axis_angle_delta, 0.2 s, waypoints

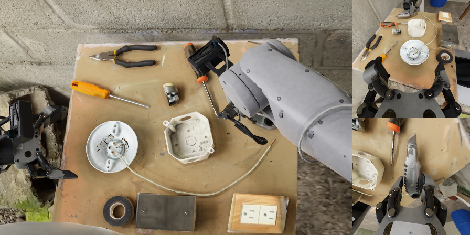R 423 -115 34, 18 16 -97, 68 -74 0, 43. L 317 203 81, 26 -88 -40, -96 -29 0, 121. Camera 106 -192 956, 29 22 -93, 9 -98 -20

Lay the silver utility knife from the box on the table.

right position: 0.0 0.0 -0.8; rotation: -0.05 0.02 -1.00 0.7; gripper: 3.7
left position: -0.4 -0.1 -0.8; rotation: 0.23 0.25 -0.94 2.1
